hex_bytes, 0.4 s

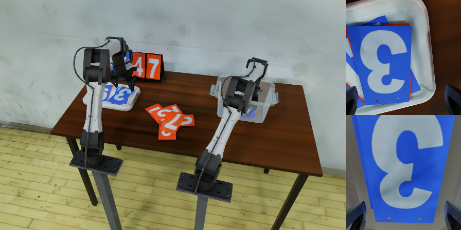R 366 909 1041, -2 100 -2, 23 2 97, 86. L -254 863 1155, 7 100 -3, 89 -7 -44, 96. Camera 943, 0 68 74, 100 0 0

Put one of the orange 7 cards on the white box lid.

8008008008008008001F6779A608388327E77E903C
